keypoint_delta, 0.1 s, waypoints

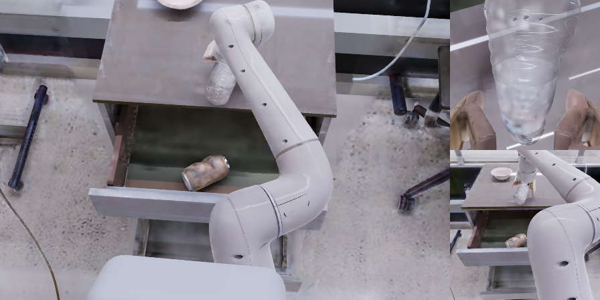R 8 1090 836, -11 94 32, -94 -21 29, 103. Camera 1121, 0 88 48, 100 0 0

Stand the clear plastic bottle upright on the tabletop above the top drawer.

R499509502462491511539508488
